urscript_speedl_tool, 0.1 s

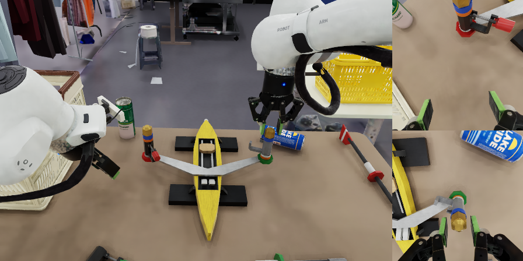R 205 440 663, 0 100 0, 100 0 -1, 40. L -226 491 564, 17 88 45, 82 12 -55, 88. Camera 585, 1 56 83, 100 -2 0

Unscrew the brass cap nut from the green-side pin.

speedl(in_tool([-0.003, 0.001, 0.012, 0.00, 0.00, 0.00]), a=5) # right
rq_move(139) # right
speedl(in_tool([0.000, 0.000, 0.000, 0.00, 0.00, 0.00]), a=5) # left
rq_move(0) # left
